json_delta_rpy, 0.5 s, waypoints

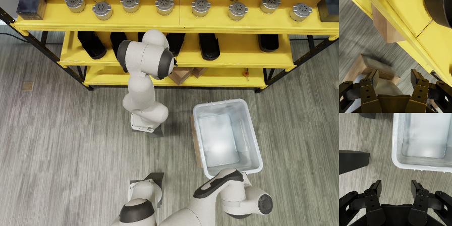R 443 -165 628, -10 5 -99, 98 20 -9, 50. L 164 628 461, 52 8 -85, 64 63 44, 53. Camera 125 4 1648, 0 23 -97, 100 -2 0

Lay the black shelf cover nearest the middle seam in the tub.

{"right": {"position": {"x": -8.2, "y": -74.3, "z": 36.9}, "rotation": {"roll": -1.6, "pitch": -2.8, "yaw": -3.0}}, "left": {"position": {"x": 9.7, "y": 11.8, "z": 20.7}, "rotation": {"roll": 5.7, "pitch": 10.8, "yaw": -10.2}, "grip": 0.52}}
